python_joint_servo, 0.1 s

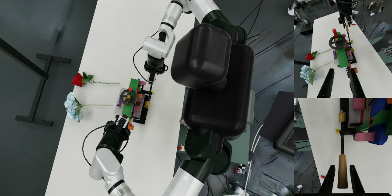R joints -58 -68 64 -129 118 -73 78, 240 -163 199, 0 13 -99, 100 -1 0, 34. L joints -62 88 -56 -104 -45 -54 3, 333 175 335, -5 -72 -70, -96 22 -17, 36. Camera 198 234 1250, 5 -22 -97, -98 -22 0
right.servo_j([-1.019, -1.188, 1.110, -2.258, 2.066, -1.276, 1.361])
right.gripper.move(0.034)
left.servo_j([-1.090, 1.534, -0.975, -1.823, -0.793, -0.948, 0.059])
left.gripper.move(0.036)

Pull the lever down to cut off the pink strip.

right.servo_j([-1.021, -1.175, 1.128, -2.245, 2.083, -1.266, 1.366])
